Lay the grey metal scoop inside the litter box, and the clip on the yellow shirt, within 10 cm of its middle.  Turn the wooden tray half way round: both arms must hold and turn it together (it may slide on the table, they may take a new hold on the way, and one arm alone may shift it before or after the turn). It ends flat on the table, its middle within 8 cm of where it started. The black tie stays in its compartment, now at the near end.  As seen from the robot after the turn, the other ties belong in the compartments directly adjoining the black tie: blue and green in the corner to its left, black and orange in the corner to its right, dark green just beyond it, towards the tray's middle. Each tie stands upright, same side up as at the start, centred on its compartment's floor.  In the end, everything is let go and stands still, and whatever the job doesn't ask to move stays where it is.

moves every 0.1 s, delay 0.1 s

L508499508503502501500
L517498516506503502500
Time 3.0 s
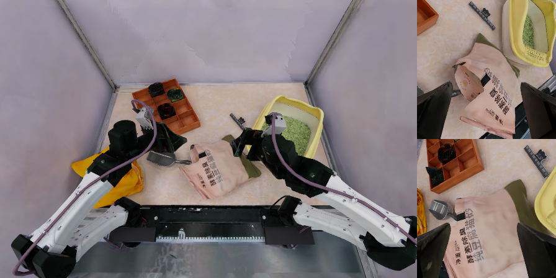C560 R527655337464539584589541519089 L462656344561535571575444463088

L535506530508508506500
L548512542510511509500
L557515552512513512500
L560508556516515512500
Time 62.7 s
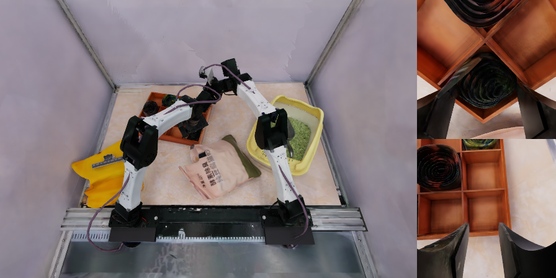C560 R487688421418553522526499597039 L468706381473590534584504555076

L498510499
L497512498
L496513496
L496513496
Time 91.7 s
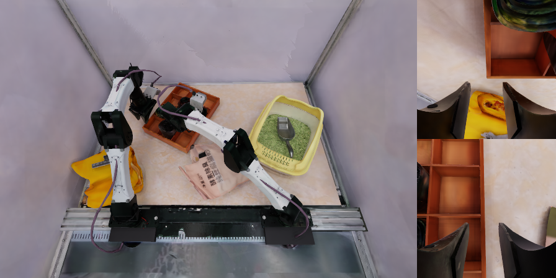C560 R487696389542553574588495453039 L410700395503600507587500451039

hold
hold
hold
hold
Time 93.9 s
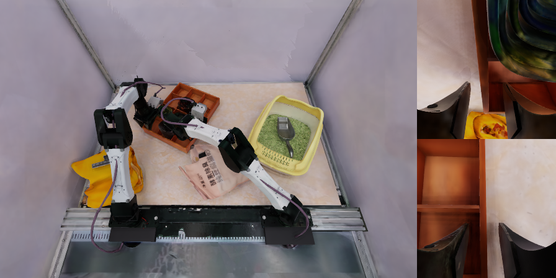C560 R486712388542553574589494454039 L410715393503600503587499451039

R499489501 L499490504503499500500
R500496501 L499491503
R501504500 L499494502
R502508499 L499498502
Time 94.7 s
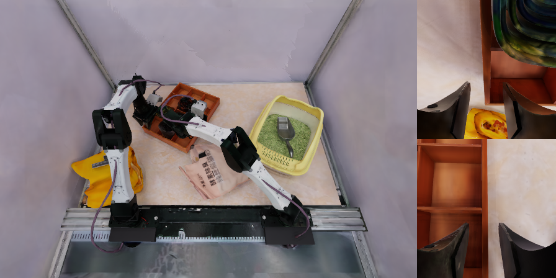C560 R486707389540553575589497455039 L410712394503600507588500452039

R501505500 L499503499
R500504500 L499503499
R500504500 L500503499
R500504500 L500503499
R500504500 L500503499
R500504500 L499503499
R500504500 L499503499
R500504500 L500503499
R500503500 L500503499
L500503499
L500502499
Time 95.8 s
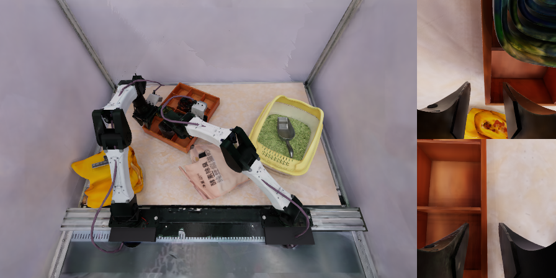C560 R486709389540553574589496454039 L410712394503600507588500452039

R500498500 L500502499
R500498500 L500502499
R500498500 L500502499
R500498500 L500502499
R500498500 L500502499
R500498500 L500502499
R500498500 L500502499
R500498500500500500461 L500502499499500500461
R500498500500500500461 L500502499499500500461
R500498500500500500476 L500502499500500500475
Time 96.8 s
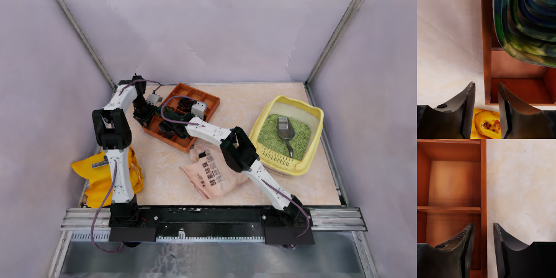C560 R486709389540553574589496454016 L410712394503600507588500452017

R500498500500500500494 L500502499500500500494
R500498501500500500494 L500502499500500500494
R500498500500500500494 L500502499500500500494
R501492499500499499494 L500494496498500500494
R502487498 L499487494497500500494
R499480502501499500494 L499480495498499500494
R495473505502498502494 L498474497500498500494
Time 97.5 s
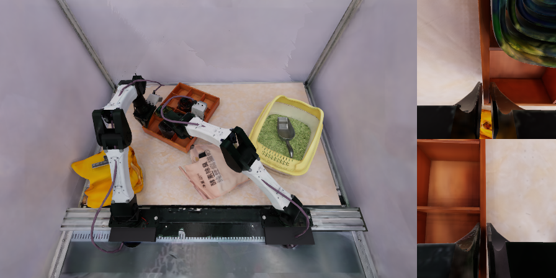C560 R486709389540553574589496454007 L410712394503600506588500452007

R492469510502495502494 L496472495501495500494
R489468514504492503494 L494471495503493500494
R487471519505488502494 L493474491505488500494
R485471522505484503494 L491474486505485501494
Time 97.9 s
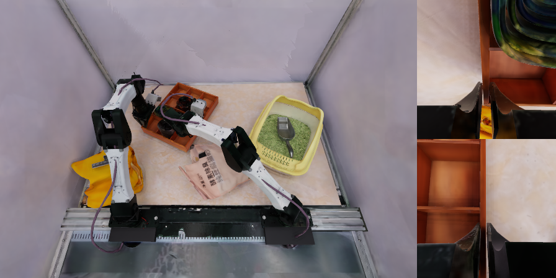C560 R485707390538555575590496458007 L409711393503600505589499455007

R482470526505480503494 L492473478505480501494
R479468530505476503494 L492471474505477501494
R477467535505474503494 L494472472506474501494
R476467537506472503494 L497472471506473501494
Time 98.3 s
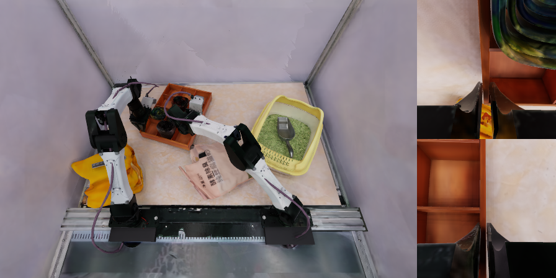C560 R482707396525556579596496473007 L406711386502600505596499471007

R477467538507471503494 L503473472505472501494
R478466539508471503494 L508473473505472501494
R480466538507471502494 L513474475505472501494
R481467536507471501494 L517475475505472501494
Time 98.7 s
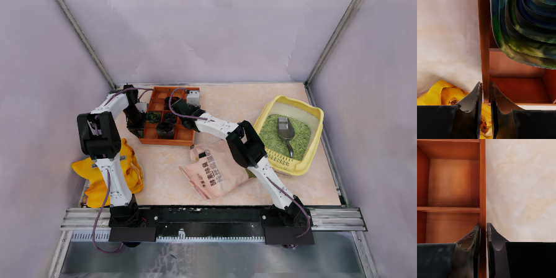C560 R477708405503558581600497499007 L406710376500600504600500496007

R482470535507472501494 L521476478505473502494
R483472536507472501494 L523477481506473503494
R482474535507474502494 L522479486506475503494
R481477533507476503494 L519481489506477504494
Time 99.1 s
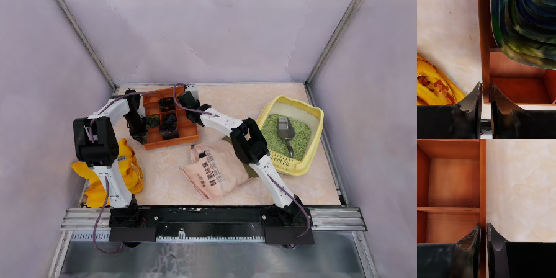C560 R474706413483560578597496524007 L413709367500600501598499521007

R482476529508480504494 L515482494506481504494
R484474525509483504494 L513482497506484504494
R485476522510487505494 L509486501507488504494
R486478521511490505494 L506490504508491504494
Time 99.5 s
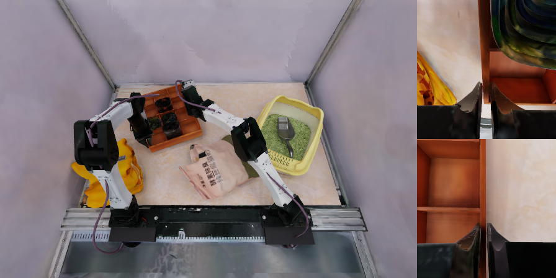C560 R471707419470561573592498540007 L418709363499600501593501537007

R487484518510492505494 L501497506508493504494
R487489516510494505494 L499502506507495504494
R488494514509495505494 L497504505506496504494
R490497511508496504494 L497505503505496504494
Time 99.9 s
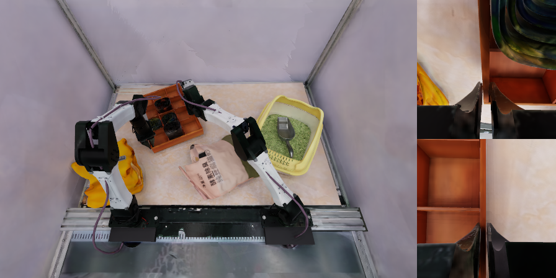C560 R470708421466559573590497544007 L419711363498600503591500541007

R492498509507496504494 L497503500503497504494
R493500508506496503494 L498503498502497503494
R494499508506497503533 L497503498502498503533
R494499507505497502533 L497503498502498503533
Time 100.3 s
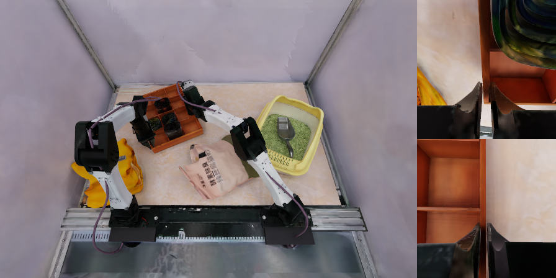C560 R469709421465558573589498545009 L419712364498600504591500542009

R494499507505497502528 L498502499501498503529
R495500505504498502500 L497498503502499503500
R494501504504498503500 L497497504503500503500
R494501504503498503500 L497497504503500503500
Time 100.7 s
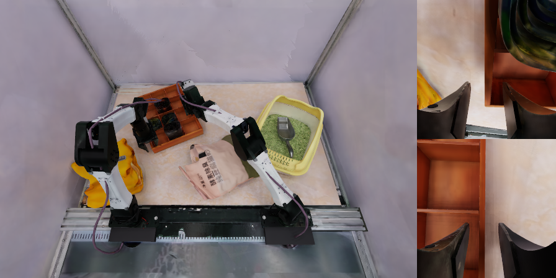C560 R469708422464557574589497546038 L419713362498600503590501544039

R495502503503498502500 L498497503502500503500
R496500502502498502500 L499497502502500502500
R497502501 L500497501
R499504499 L501497501
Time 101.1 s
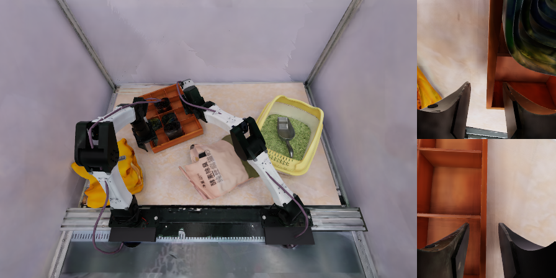C560 R468708423462553576588497546038 L418713363495600504590502544039

R499502499 L502497500
L501497500
L501498499
hold
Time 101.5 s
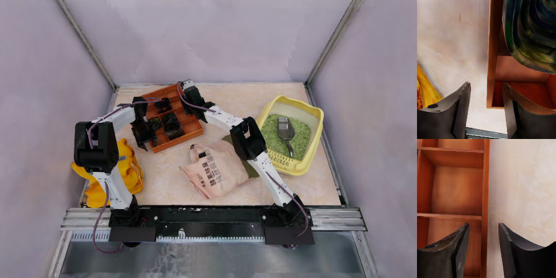C560 R468708423461553575588498547038 L418713363495600506590502545039

hold
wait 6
R502498498498500499500 L500494495497500500500
R504496496497501498500 L500487490495500500500
R504485495497501497500 L500473491496500500500
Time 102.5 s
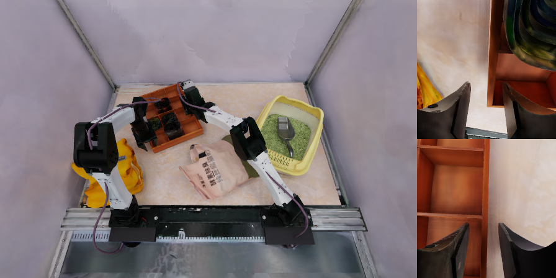C560 R468709423461554575588497547038 L418712363495600505590502544039

R503471497497501498500 L500459496
R504451501 L501437519513501504512
R506437503 L501423535525501508512
R523441513502503501500 L500436557533502513524
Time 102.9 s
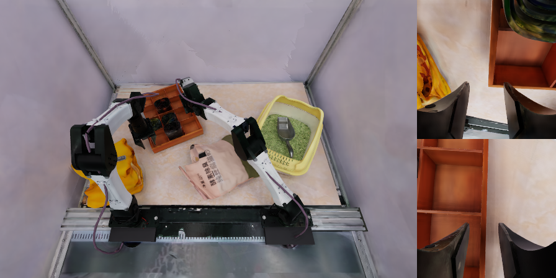C560 R468703423462557573588497547038 L418702364494599508590502544046

R541448524503505502500 L498453576536501516516
R560465531503506502500 L495485580533500516522
R571467536503506502500 L493507578531499516512
R564466531504504502500 L492520555523499513512
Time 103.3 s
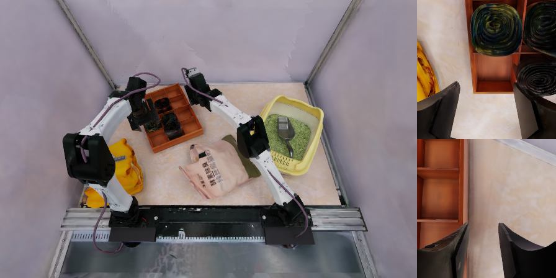C560 R480697430467558575590497543038 L419687381483590540591499542072

R549462526506502503500 L492526533515499511505
R527462515506500503500 L493518520508500508500
R512463507506498503500 L495508518506500506500
R499462501506497504500 L497503516505501504500
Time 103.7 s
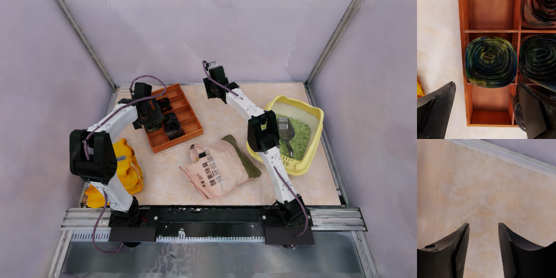C560 R499698439473559576593496536038 L418693388475582551591501542080

R497462500506497504500 L498504512503501504500
R497462500507498503500 L498505509502501503500
R497462500507498503500 L498506507501501503500
R497461501507499503500 L498506505
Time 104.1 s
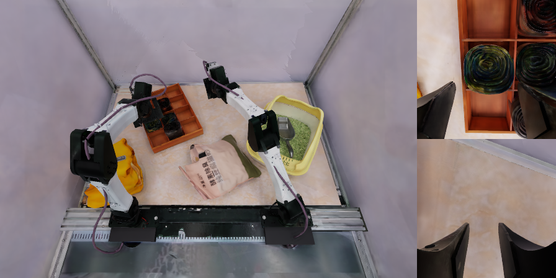C560 R499699438471560575593497538038 L418693391474580554591501542080

R497459502507499504500 L499505503
R497460503507499504500 L499503501
R498468503506499503500
R499482502504500502500
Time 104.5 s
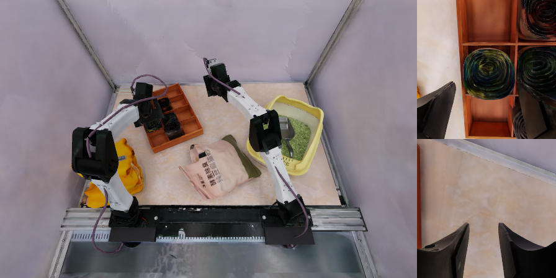C560 R499691438469556577592498538038 L417694392473580554591503542080

R499498501
R500511499
R501515498497500498500
R501515498497500498500
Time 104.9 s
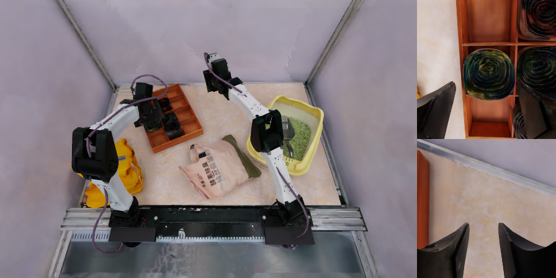C560 R498685439468552579592498538038 L417694392473579554591503542080

R500511499
R501511499
R501511499
R501510499
R500510499
R500510499
R500510499 L501504502501499500500
R500508499 L503507504502499499500
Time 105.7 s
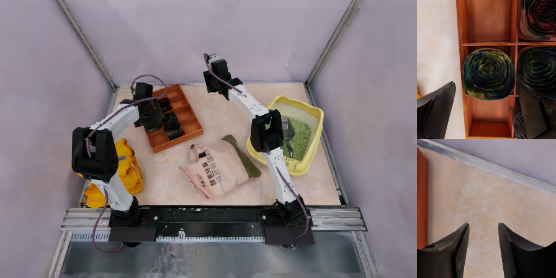C560 R498686439468553579592497539038 L417694392473580554591503542080

R500504500 L503515504
L503521504
R500496501 L503523503
R499495501 L503522502501499500500
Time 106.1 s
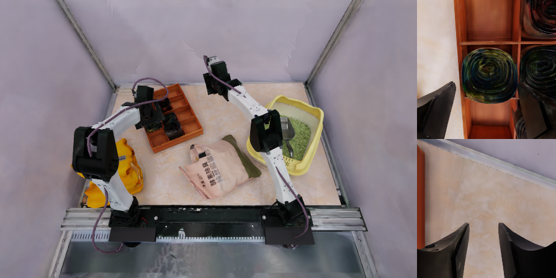C560 R499689439469555578592497539038 L417699391473580554591503541080

R499494502 L502514503
R499495502 L502509504501499500500
R500495502 L501504504
R500497501 L501502504
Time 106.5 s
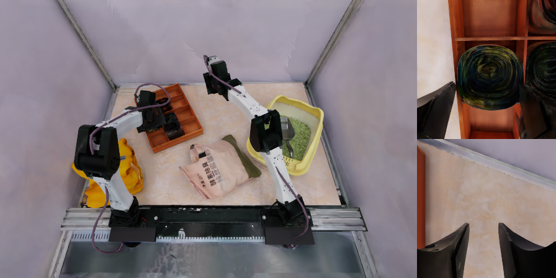C560 R498688439469554578592497539038 L417704390473580553591504541080

L501500504
L501499504
L501499504
L501499504
L501499504
L501499503
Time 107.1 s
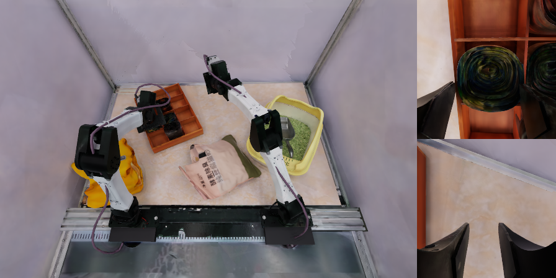C560 R498688439469554578592497539038 L417705390472580553591504541080

L501499503
L501499503
L501499502
L501499502
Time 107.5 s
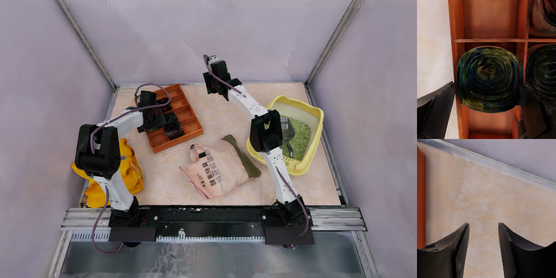C560 R498688439469554578592497539038 L417705390472580553591504542080

L501499502
L501499502
hold
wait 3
L501499500500501499460
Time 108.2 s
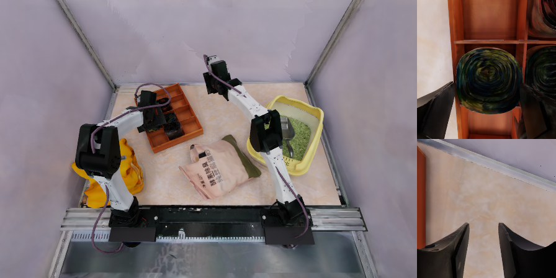C560 R498688439469554578592497539038 L417705391472580553590504542080

L501499500500501499460
L501500500500501499460
L501499500500501500460
L501500500500501500460
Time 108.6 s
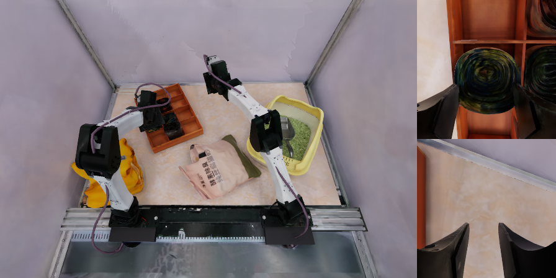C560 R498688439469554578592497539038 L418705391472580553591503542065

L501499500500500500460
L499497496499500500490
L499494493497500500490
L498483492496500501490
L499473491496500501490
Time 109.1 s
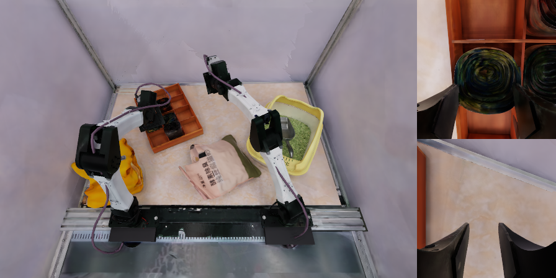C560 R498688439469554578592497539038 L418704391473580553591503542065

L498463492497500501490
L498458491
L498452493500500501490
L499447494502500500490
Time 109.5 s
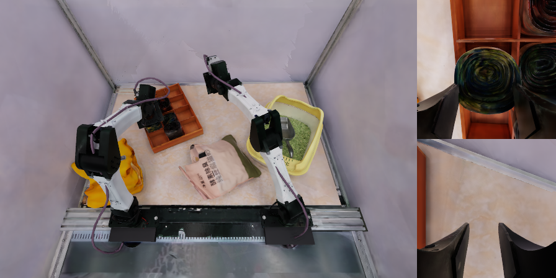C560 R498688439469554578592497539038 L418697391473582551591505541065

L506459483504500500490
L513472470504499500490
L517490456
L518503450
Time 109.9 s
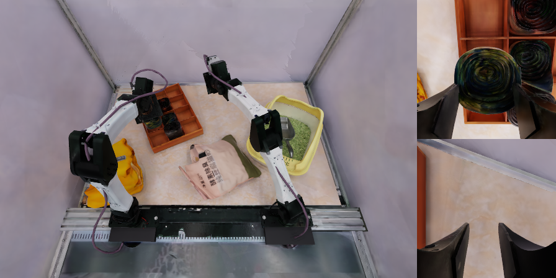C560 R498688439469554578592497539038 L421686389475580555592501540065

L510510454500497502490
L504509463500496503490
L499504475502495503490
L497499484503495503490
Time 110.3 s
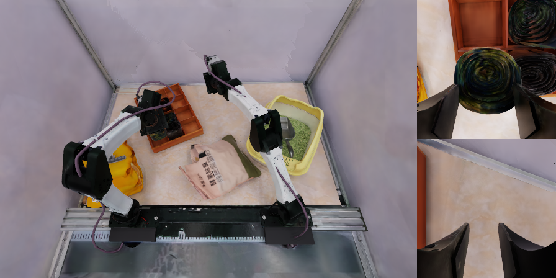C560 R498688439469554578592497539038 L428690375477582552592502538065

L495498489503496503490
L493497493503496503490
L492497495503496503490
L492496496503497503490
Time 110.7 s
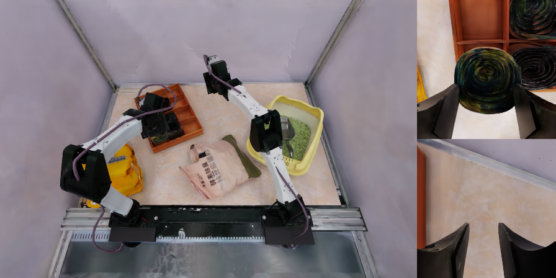C560 R498688439469554578592497539038 L429691373476582552592502539065

L492496496503497503490
L492496495502497503490
L493496496502498503490
L496497498502498502490
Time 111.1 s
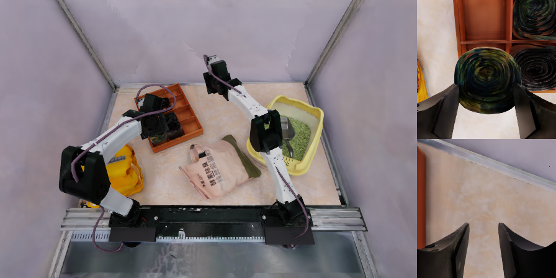C560 R498688439469554578592497539038 L428690373474581553591502541065

L498500498
hold
hold
hold
